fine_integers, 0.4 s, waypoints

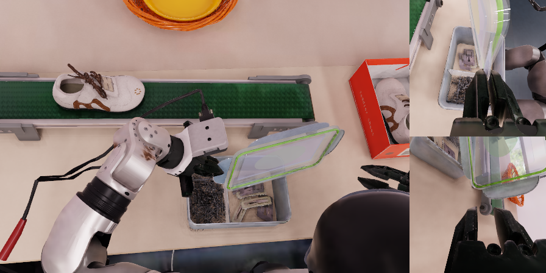R 237 -197 144, 51 76 -41, 62 1 79, 19. L 238 79 167, -3 -76 -65, -98 -11 16, 2. Camera -3 195 852, 40 -13 -91, -4 -99 12
23694,-19656,14379,13869,22120,16862,1861,23803,7915,16735,18238,-15179,6727,177

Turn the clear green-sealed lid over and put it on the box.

25492,-17476,16795,20790,23741,16125,2676,21175,10916,17717,18137,-15067,7420,0
